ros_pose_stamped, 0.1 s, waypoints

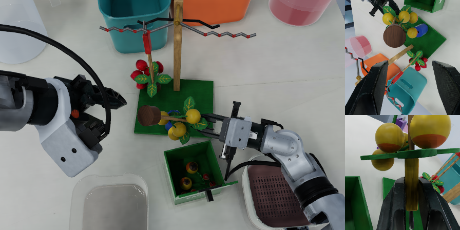R 337 -100 140, 40 91 -13, 82 -30 49, 12. L 289 42 296, 26 -56 -79, -22 76 -61, 49. Camera 80 -32 682, 45 -4 -89, -9 -100 0
right_pose: {position: {x: 0.3374, y: -0.0997, z: 0.1402}, orientation: {x: -0.506, y: -0.557, z: -0.626, w: 0.206}}
right_gripper: {position: 0.0117}
left_pose: {position: {x: 0.2893, y: 0.0419, z: 0.2959}, orientation: {x: -0.146, y: 0.934, z: -0.313, w: 0.091}}
left_gripper: {position: 0.0486}

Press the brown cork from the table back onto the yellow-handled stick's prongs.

right_pose: {position: {x: 0.3378, y: -0.1002, z: 0.1399}, orientation: {x: -0.507, y: -0.556, z: -0.627, w: 0.203}}
right_gripper: {position: 0.0000}
left_pose: {position: {x: 0.2901, y: 0.0466, z: 0.2953}, orientation: {x: -0.140, y: 0.934, z: -0.317, w: 0.085}}
left_gripper: {position: 0.0501}
